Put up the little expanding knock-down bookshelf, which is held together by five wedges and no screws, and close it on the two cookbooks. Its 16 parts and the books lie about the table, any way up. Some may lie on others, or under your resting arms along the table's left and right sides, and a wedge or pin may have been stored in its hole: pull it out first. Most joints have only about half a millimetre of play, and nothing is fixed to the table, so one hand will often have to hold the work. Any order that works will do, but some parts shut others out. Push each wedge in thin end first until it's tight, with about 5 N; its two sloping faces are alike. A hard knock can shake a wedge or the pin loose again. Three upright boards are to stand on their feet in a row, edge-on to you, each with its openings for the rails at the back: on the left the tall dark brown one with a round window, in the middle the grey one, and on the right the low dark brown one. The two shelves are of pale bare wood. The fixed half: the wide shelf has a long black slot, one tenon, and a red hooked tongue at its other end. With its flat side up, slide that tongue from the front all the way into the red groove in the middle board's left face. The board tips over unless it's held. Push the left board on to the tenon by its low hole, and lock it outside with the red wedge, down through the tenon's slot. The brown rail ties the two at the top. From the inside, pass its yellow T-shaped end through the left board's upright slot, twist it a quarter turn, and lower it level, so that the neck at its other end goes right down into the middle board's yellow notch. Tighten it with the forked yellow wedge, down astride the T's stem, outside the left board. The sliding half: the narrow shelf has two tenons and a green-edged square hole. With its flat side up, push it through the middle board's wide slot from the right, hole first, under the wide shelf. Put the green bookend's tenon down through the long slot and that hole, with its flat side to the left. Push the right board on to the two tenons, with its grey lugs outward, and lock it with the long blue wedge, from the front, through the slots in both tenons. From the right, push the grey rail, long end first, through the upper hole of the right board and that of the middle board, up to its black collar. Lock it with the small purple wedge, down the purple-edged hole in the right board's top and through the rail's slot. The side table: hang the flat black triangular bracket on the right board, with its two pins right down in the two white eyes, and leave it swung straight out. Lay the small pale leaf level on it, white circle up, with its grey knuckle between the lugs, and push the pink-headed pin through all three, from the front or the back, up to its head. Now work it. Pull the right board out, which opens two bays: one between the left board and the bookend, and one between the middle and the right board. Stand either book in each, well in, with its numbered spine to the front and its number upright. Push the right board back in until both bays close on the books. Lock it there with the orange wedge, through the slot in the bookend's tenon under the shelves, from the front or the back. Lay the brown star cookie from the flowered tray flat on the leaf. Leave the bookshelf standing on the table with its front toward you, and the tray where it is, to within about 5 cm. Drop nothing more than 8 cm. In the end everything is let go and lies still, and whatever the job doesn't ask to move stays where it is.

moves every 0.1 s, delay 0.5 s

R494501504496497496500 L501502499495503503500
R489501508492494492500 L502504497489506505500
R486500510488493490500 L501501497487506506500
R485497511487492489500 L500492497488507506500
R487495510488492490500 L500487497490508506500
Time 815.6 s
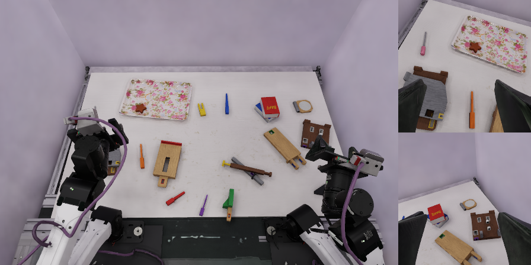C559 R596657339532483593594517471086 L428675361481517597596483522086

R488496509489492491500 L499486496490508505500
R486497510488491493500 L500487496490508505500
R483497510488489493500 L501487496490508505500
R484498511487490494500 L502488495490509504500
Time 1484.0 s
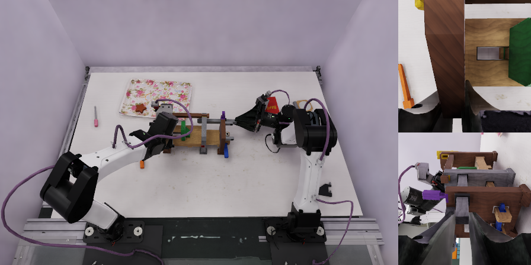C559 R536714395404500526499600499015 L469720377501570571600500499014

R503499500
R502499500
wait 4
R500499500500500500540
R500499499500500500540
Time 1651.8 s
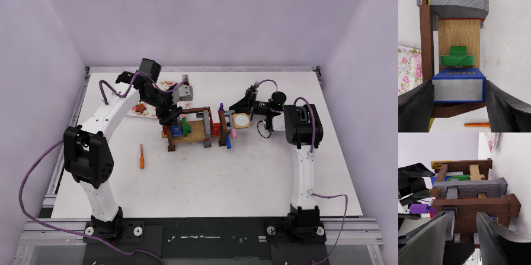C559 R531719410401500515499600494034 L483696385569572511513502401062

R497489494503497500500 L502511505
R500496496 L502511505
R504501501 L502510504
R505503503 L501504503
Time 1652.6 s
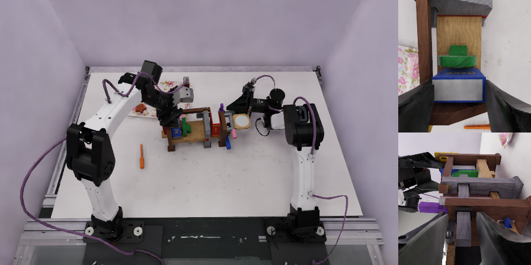C559 R528713406400500509500600501034 L483700386569572509513500401062

R502503503
R501503501
R499503501
R499503501
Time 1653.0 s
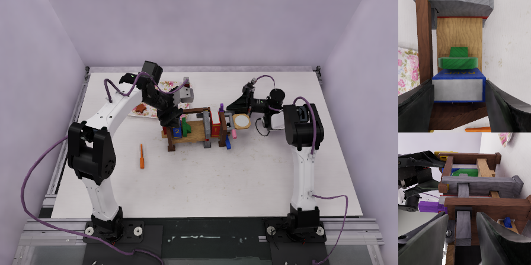C559 R528713406400500509500600501034 L483701386569572508512500401062

R499503501
R499503500
R499503501
R499503501
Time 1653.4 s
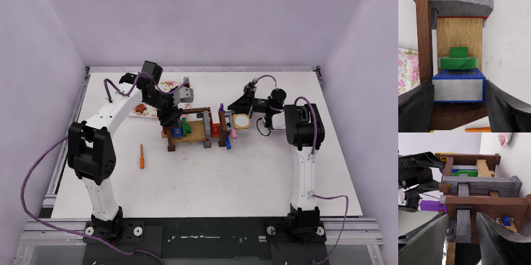C559 R529713407401500510500600501034 L483701386569572508512499401062

R499503501
R499502501
R499502501
R499502500 L499500499500499500518
R499502500 L499501498499499500518
L499496497498499501517
L497493498
L497487501
L498485499
L499478499500499502500
L499473500
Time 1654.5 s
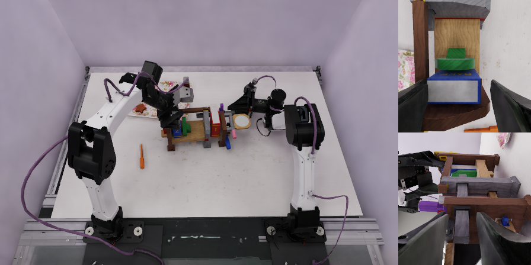C559 R529714407401500511500600500034 L484700386570571507512498401077

R502500499499501500500 L500468503496492502500
R505500499499502500500 L501465506492484502500
R507500498499503500500 L502470505490479502500
R508499497499504500500 L504474503488477502500
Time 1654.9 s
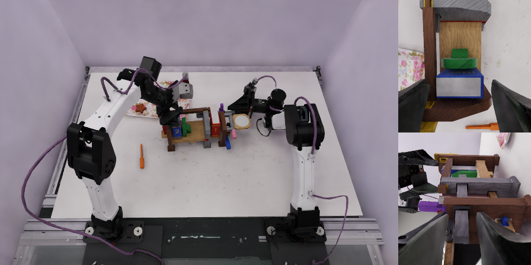C559 R529714407401500511500600500034 L484695387570571509512500401078

R508497499500503500500 L508483497487476502500
R508493501502503500500 L512487495486476502500
R507491501503502500500 L518493489486475503500
R507491501503502500500 L522494488486474504500
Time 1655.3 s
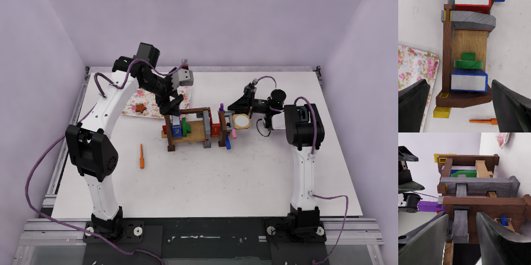C559 R529715407401500511500600499034 L484682391571569515519502402078

R506491501503502500500 L526499485486473505500
R506491501502502500500 L530502483487471505500
R506491501 L532509478489471507500
R506492501 L533512475491472508500
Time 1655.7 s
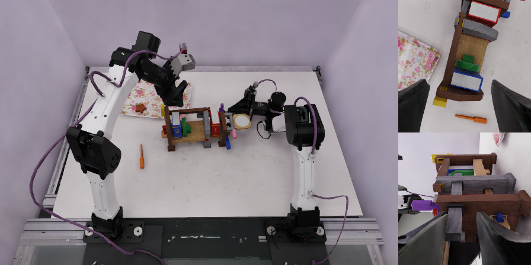C559 R530716406401500513500600496034 L486674392567571524539494408078

R502492501 L525511481495476507500
R498493500 L522514480498477508500
R496495499 L520518478500478508500
R496498498 L517516480501480508500
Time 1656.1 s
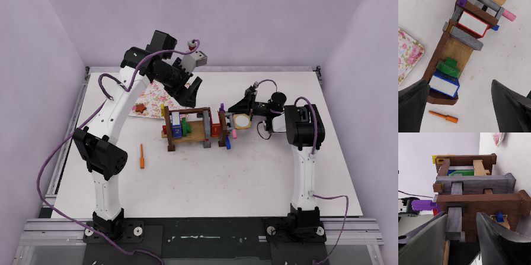C559 R530716406401500514500600496034 L495672387559575528558485420078

R496500499 L518512475505481507500
R497500499 L517507474508481505500
R498500500 L511507478508483505500
L510508477509482504500
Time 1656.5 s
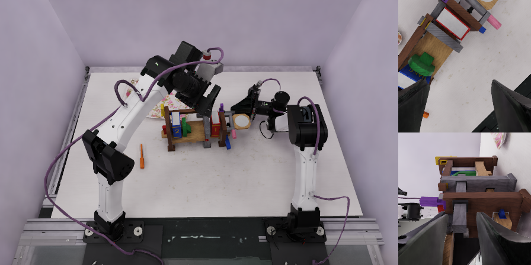C559 R532714407401500516500600498034 L504676379548582532572484432078

L510509478511480503500
L507514478511478503500
L506514479512478502500
L505513486513478500500
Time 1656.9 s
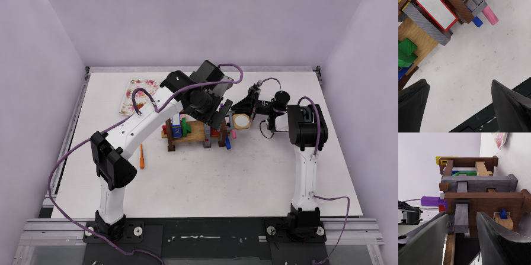C559 R532714407401500516500600498034 L511683370535587535581491442078

L502512493514477499500
L502512501515476497500
L502512507516475495500
L501517518517474493500
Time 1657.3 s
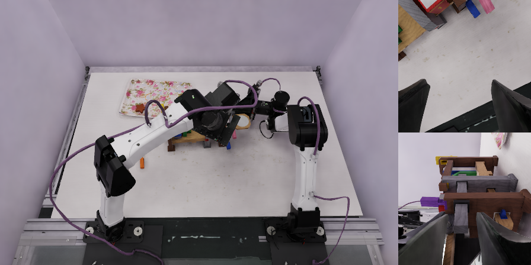C559 R532714407401500516500600498034 L515690360524588542588499453078

L500522525518472492500
L495525531517474493500
L493524532515478495500
L491524531513482497500
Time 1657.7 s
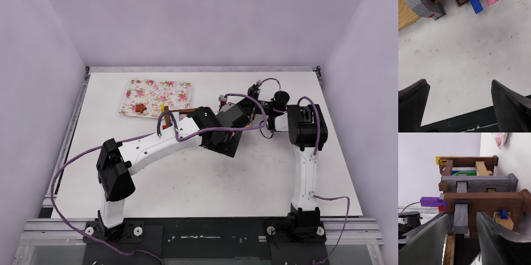C559 R532714407401500516500600498034 L517697356514585550595503469078

L490520527511485499500
L489517523510488500500
L490514519509490501500
L488513517508491502500
